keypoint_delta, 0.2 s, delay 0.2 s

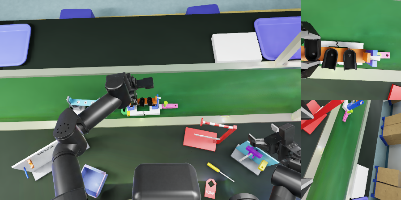R 452 1000 274, -33 57 75, 92 1 39, 107. L -100 1122 472, 17 98 1, 10 0 -99, 45. Camera 1252, -2 92 38, 100 2 0

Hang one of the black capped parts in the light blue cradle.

L500476500496501544505501455
